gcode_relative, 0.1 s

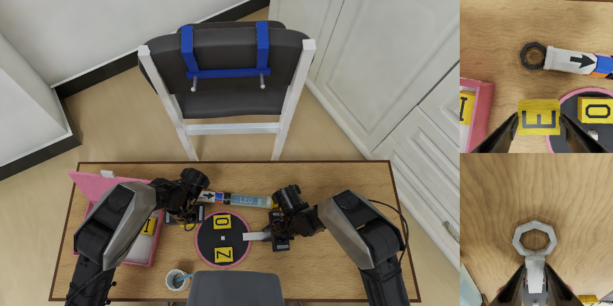R 320 -85 313, -3 45 -89, -100 -7 -1, 22. L 355 145 348, 1 -1 -100, 9 -100 1, 52. Camera 160 -1 1276, 41 3 -91, 2 -100 -2

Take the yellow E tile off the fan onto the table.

T1 G91 G1 X0.0 Y0.0 Z0.0 A0.0 B0.0 C0.0 S8.8
T2 G91 G1 X2.6 Y4.9 Z-4.4 A0.0 B0.0 C0.0 S35.6
